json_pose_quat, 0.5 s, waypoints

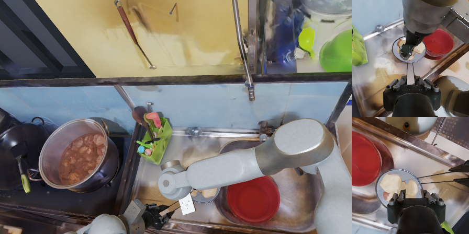R 447 58 167, 20 1 -98, -5 100 0, 45. L 375 139 223, 29 -42 -86, -82 -58 0, 26. Camera 148 -70 1158, 54 10 -84, -18 -95 -24
{"right": {"position": [0.447, 0.058, 0.167], "rotation": [0.100, -0.026, 0.995, 0.003], "gripper": 0.045}, "left": {"position": [0.375, 0.139, 0.223], "rotation": [0.122, 0.856, -0.444, 0.234], "gripper": 0.026}}

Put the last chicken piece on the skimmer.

{"right": {"position": [0.437, 0.036, 0.217], "rotation": [0.097, -0.023, 0.995, 0.005], "gripper": 0.046}, "left": {"gripper": 0.000}}
